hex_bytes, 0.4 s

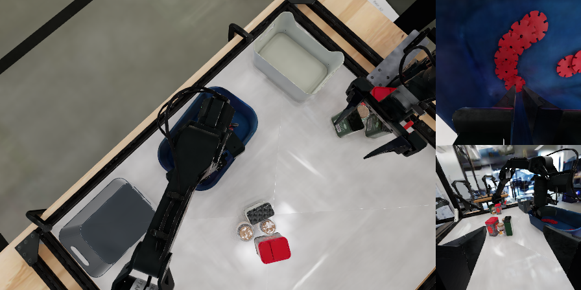R 267 587 102, -81 8 -58, -56 17 81, 80. L -27 727 54, 4 100 -7, 80 1 60, 8. Camera 755, -1 99 15, 100 1 0

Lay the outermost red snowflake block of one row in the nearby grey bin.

8008008008008008000008137D07DA7F674A7E98C8
